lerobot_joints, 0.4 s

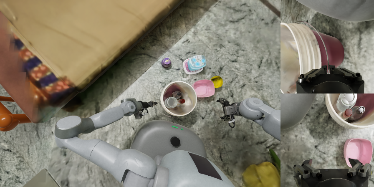R joints -125 -50 71 110 26 -26 -50, 392 -183 341, 0 1 -100, 87 49 0, 95. L joints 55 -13 30 -107 50 -9 2, 309 198 205, 37 -59 -71, -39 60 -70, 6. Camera 213 280 1305, 11 5 -99, 33 -94 -1
{"right_j1.pos": -125.2, "right_j2.pos": -50.1, "right_j3.pos": 71.4, "right_j4.pos": 110.1, "right_j5.pos": 25.6, "right_j6.pos": -25.6, "right_j7.pos": -49.8, "right_grip.pos": 99, "left_j1.pos": 54.6, "left_j2.pos": -13.4, "left_j3.pos": 30.2, "left_j4.pos": -107.5, "left_j5.pos": 50.1, "left_j6.pos": -9.3, "left_j7.pos": 1.8, "left_grip.pos": 6}

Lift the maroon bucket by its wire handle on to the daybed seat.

{"right_j1.pos": -125.2, "right_j2.pos": -50.1, "right_j3.pos": 71.4, "right_j4.pos": 110.1, "right_j5.pos": 25.6, "right_j6.pos": -25.6, "right_j7.pos": -49.8, "right_grip.pos": 100, "left_j1.pos": 50.5, "left_j2.pos": -6.5, "left_j3.pos": 25.8, "left_j4.pos": -120.3, "left_j5.pos": 41.7, "left_j6.pos": -8.7, "left_j7.pos": 10.8, "left_grip.pos": 4}
